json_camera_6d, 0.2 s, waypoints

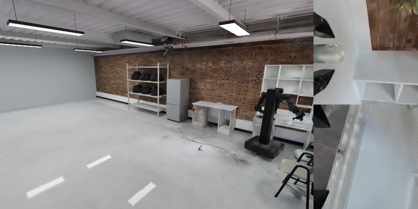R 2907 335 3225, 32 51 80, 90 10 -42, 108. L 2841 193 3711, 100 7 6, 4 23 -97, 63. Camera 1109, 0 -97 -23
{"right": {"position": [2.907, 0.335, 3.225], "rotation": [0.296, -0.857, 0.422, 0.900, 0.103, -0.423], "gripper": 0.108}, "left": {"position": [2.841, 0.193, 3.711], "rotation": [0.082, -0.971, -0.226, 0.044, 0.230, -0.972], "gripper": 0.063}}

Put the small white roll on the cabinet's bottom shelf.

{"right": {"position": [2.907, 0.334, 3.225], "rotation": [0.296, -0.857, 0.422, 0.900, 0.103, -0.424], "gripper": 0.108}, "left": {"position": [2.844, 0.193, 3.711], "rotation": [0.083, -0.970, -0.227, 0.043, 0.231, -0.972], "gripper": 0.021}}
